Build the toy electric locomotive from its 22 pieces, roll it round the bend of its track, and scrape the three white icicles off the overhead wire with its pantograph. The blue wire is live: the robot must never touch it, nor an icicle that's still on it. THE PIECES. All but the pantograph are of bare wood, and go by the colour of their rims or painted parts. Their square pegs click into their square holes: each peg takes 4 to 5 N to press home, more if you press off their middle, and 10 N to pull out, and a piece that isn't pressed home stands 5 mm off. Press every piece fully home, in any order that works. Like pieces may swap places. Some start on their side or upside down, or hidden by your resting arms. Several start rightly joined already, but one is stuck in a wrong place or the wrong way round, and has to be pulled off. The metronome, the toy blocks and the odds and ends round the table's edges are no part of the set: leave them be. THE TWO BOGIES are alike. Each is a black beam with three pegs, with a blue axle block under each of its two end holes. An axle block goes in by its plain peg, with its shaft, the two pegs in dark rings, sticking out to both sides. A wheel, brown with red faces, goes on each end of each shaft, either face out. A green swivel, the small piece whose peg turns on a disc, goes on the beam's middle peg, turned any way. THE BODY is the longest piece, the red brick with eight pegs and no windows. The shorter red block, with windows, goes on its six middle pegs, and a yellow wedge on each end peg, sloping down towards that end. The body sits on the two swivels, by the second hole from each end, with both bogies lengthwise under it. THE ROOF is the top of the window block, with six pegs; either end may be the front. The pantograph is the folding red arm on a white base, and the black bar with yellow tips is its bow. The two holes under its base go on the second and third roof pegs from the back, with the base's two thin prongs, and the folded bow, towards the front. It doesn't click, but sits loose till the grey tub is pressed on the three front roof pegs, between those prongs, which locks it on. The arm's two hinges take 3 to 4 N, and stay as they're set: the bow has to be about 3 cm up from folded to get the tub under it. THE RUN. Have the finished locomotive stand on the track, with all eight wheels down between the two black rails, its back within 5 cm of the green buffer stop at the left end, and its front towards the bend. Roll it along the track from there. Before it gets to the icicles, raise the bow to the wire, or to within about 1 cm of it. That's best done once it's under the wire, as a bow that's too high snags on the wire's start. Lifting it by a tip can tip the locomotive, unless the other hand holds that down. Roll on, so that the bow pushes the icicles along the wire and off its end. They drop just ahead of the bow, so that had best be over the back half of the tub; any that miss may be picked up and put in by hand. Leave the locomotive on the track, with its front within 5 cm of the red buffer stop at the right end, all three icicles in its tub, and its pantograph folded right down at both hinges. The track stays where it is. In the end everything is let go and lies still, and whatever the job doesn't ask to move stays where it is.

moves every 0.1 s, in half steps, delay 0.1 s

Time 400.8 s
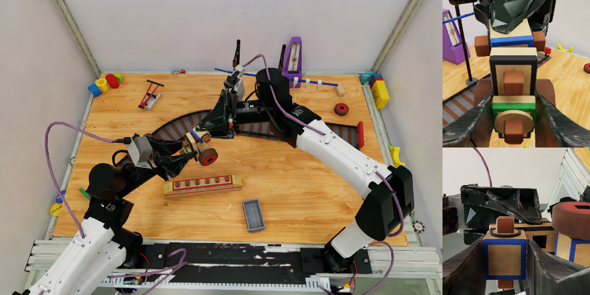C560 R481654355403524497524596514031 L480660342584472546549503413031

R497492501 L504502495
R500494500499506506490 L504502495
R501496498496510512490 L504502495
R501496498496510512490 L504502495
R501496498499508511490 L504502495
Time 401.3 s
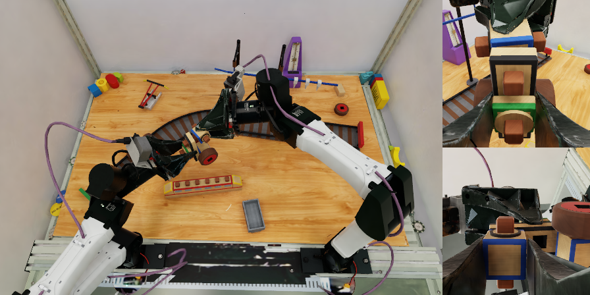C560 R480654355403523498522597512031 L480660342584472547550503413031

R501494498501506507490 L504502495
R501494498502506505490 L504502495
R502494496503506504490 L504502495
R502494496503504504490 L504502495
